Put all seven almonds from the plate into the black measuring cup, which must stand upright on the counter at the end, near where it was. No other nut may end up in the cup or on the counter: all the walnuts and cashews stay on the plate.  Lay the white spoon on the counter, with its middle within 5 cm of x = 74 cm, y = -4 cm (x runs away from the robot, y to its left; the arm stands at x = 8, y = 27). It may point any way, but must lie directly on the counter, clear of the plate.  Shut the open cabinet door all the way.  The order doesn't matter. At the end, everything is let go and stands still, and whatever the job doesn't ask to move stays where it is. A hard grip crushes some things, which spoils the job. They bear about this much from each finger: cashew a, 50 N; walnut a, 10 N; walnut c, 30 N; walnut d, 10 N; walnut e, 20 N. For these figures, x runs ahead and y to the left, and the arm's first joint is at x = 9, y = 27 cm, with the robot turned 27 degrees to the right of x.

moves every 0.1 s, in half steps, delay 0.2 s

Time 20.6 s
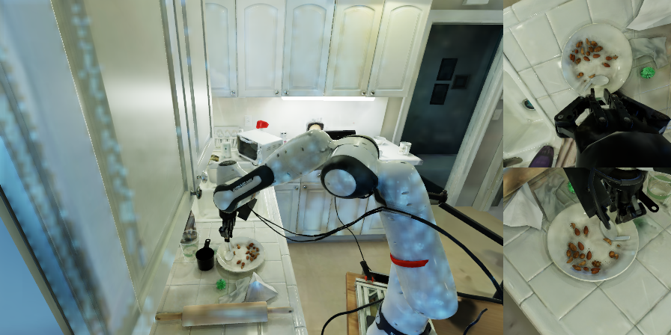C524 R477680454498600499465499406028e564563388

R500520514500562496500
R499520516499562497500
R499520516499564497500
R498520518501564498500
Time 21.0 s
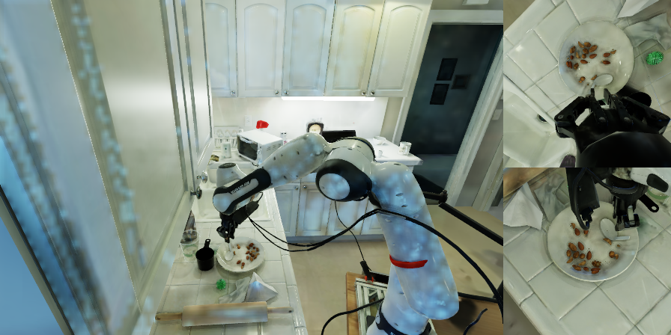C524 R477683456499600500442499419028e561565389

R498520518501564498500
R498526515501558498500
R499528513501552498500
R500522512501540498500
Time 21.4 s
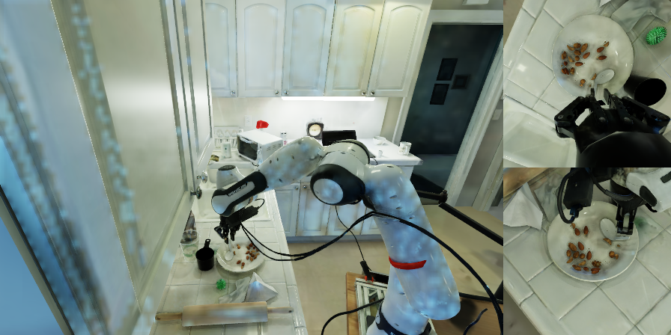C524 R477687458499600499421499438028e559568389

R502522508501526498500
R501518506501518498500
R502518504501512498500
R502516504500510500500
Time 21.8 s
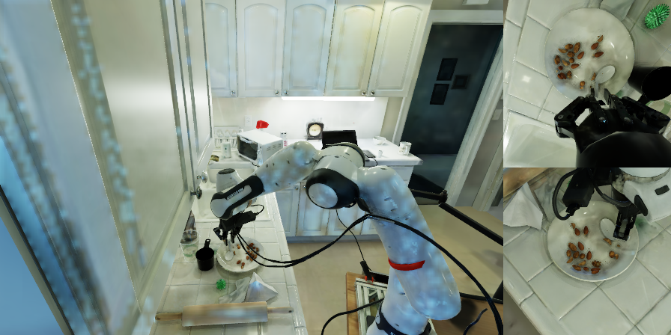C524 R477691459500600500414500448028e556570390

R503516502500510500500
R503516502500510500500
R503514502500510500500
R503510502500508500500
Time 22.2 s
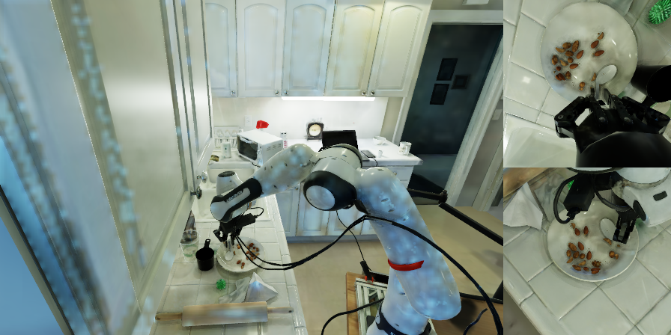C524 R476694460500600500414500449028e555572390

R504504500500508500500
R504500500500508500500
R503498499498508499500
R504496498498508499500
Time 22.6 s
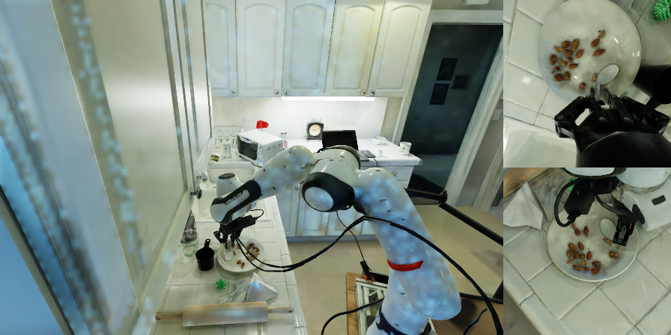C524 R476695460499600500414500450028e555572390

R506496499498508499500
R506498499498508499500
R506498499498508499500
R506498499498508499500
R506498499498508499500
R506498499498508499500
R506498499498506499500
R506498499
R506498499
R506498499
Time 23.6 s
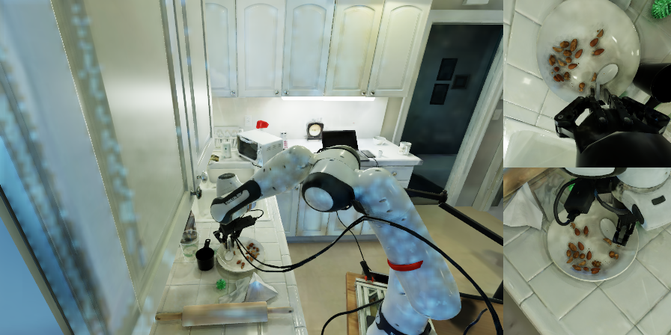C524 R476695460499600500413500451028e555572390

R506498499498502499471
R504498498498502499471
R505498496498502499475
R503498495498500499485
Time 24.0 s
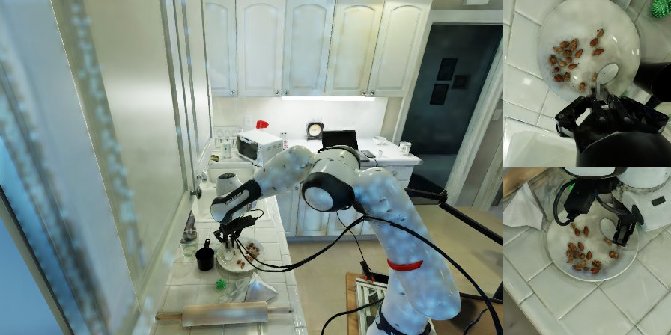C524 R477695461499600500412500452015e555572390

R503498495498500499493
R503498495498500499493
R503498495498500499493
R503498495
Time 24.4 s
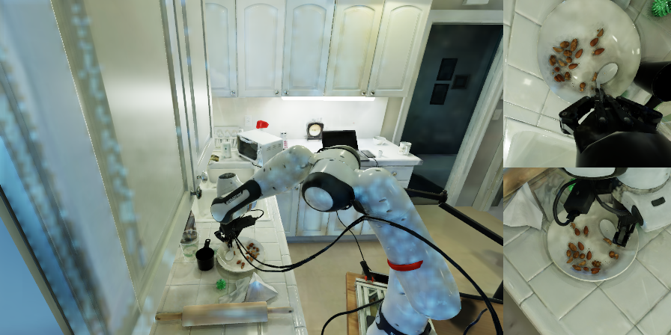C524 R477695460499600500412500453007e555572390

R503498495
R503498495
R502496497
R500474493
R496452491
R484430466500496500493
R473414442501490498493
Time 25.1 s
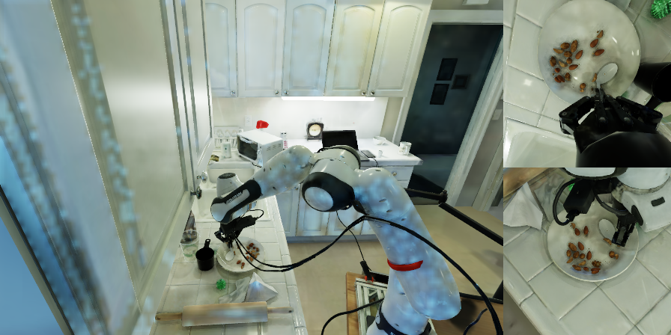C524 R477694460500600499412499453007e555571390

R463418424503488499493
R460428418504486498493
R463440420504488498493
R460458425504488498493
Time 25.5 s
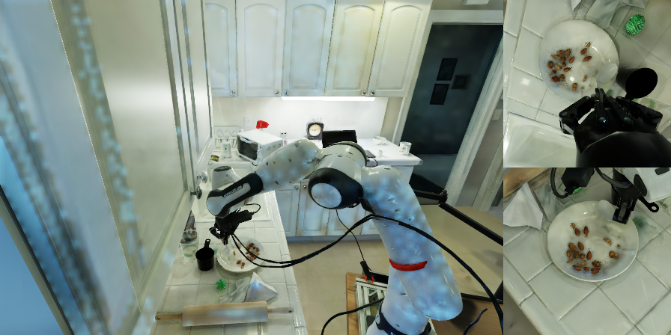C524 R470683451499600498414498449007e558568386

R455470429504488498493
R451476431504488498493
R444488436505488496493
R438496437505488496493
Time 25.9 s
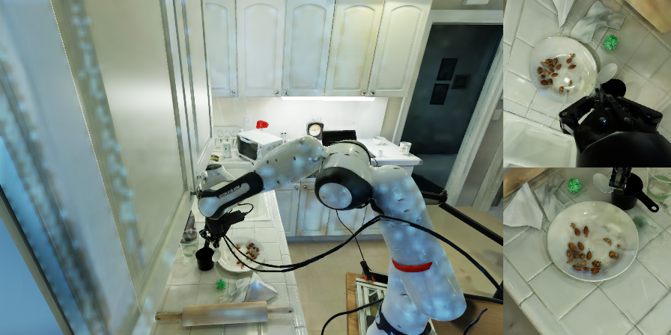C524 R463677439498600498417498444007e558566382

R431504441505486496493
R425522450505486496493
R423538458507488497493
R421548464507488497493
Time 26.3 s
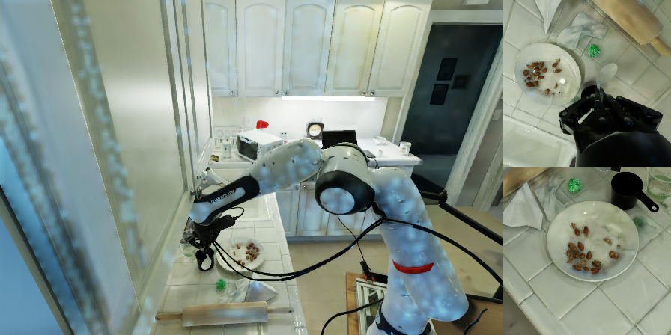C524 R454676427499600497421497439007e555568379

R421556471507488497493
R425558476507488497493
R433554483507490497493
R443544489506492499493
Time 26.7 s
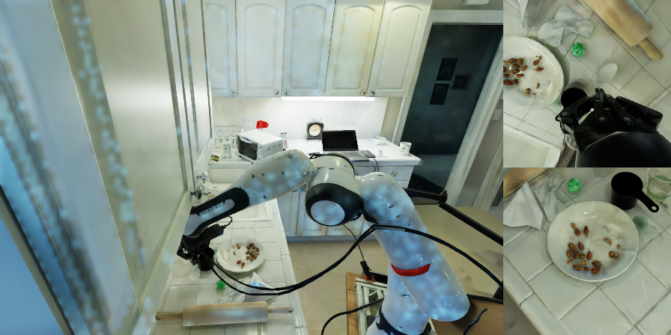C524 R444683420499600497424498435007e549575378

R454538494506492499493
R463534498506494499493
R472530499506494499493
R477526499504496498493
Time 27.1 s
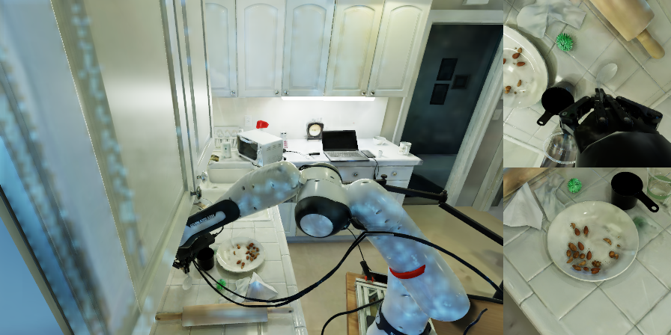C524 R438689418499600498426498433007e544582378

R483524501504496498493
R485522502
R489522502
R489524502
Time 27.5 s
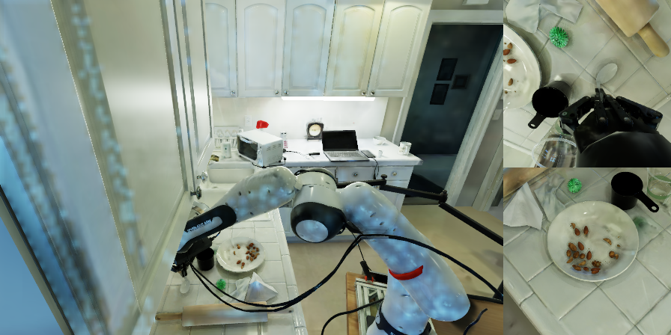C524 R436692418500600498427499432007e542585379

R490520501
R489514502
R489508502
R491506504
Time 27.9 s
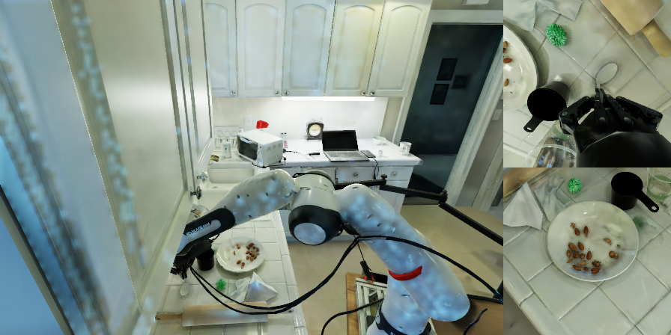C524 R436695417501600498427499432007e541587379

R491504504
R492504502
R492504502
R493506503
R493506503
R493506503
R493506503
R493506503
R493504503
R493504503
R493502503
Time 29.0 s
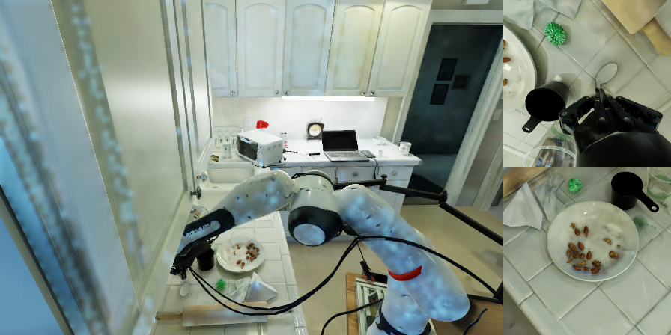C524 R435695417501600499427499432007e540587379

R496500502
hold
hold
hold
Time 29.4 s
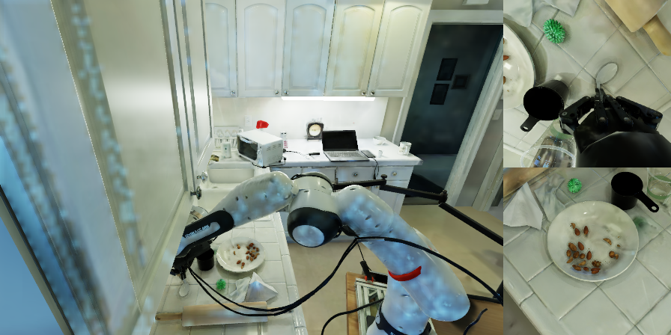C524 R435695418500600499427500431007e540588379

R499500502502500501521
R500500500502500501521
R500500500502500501520
R500500500502500501510
